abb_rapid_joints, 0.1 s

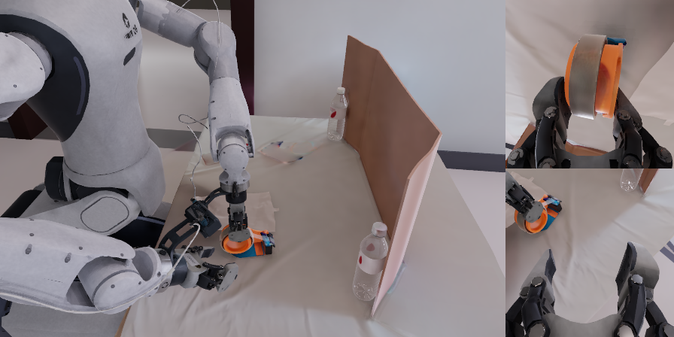R joints -55 0 11 -108 -32 -15 -9, 377 -274 230, 59 63 -50, 73 -69 -1, 74. L joints 25 -89 27 -66 106 -41 2, 366 -36 75, 6 -20 -98, -27 94 -21, 48. Camera 507 -775 827, -11 81 -57, 99 14 0
T_ROB_R: MoveAbsJ [-55.5,-0.3,11.0,-108.4,-32.1,-14.8,-9.0], vmax, fine, tool0;
T_ROB_R: g_MoveTo 74.4;
T_ROB_L: MoveAbsJ [24.6,-88.6,27.2,-65.8,106.0,-40.7,1.7], vmax, fine, tool0;
T_ROB_L: g_MoveTo 47.7;

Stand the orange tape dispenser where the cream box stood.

T_ROB_R: g_MoveTo 75.1;
T_ROB_L: MoveAbsJ [23.7,-89.7,29.9,-64.4,104.3,-38.7,2.8], vmax, fine, tool0;
T_ROB_L: g_MoveTo 3.9;
